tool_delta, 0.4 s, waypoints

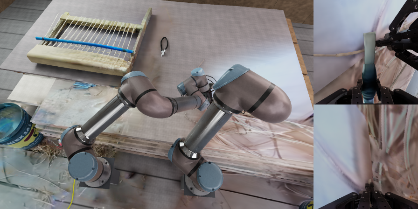R 497 1053 561, -6 100 2, -34 -1 -94, 3. L 400 1050 524, 45 76 -46, 55 -64 -53, 31. Camera 1107, 1 88 47, 100 -1 0

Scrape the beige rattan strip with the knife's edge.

R501499500500500500497 L500498504500500500469
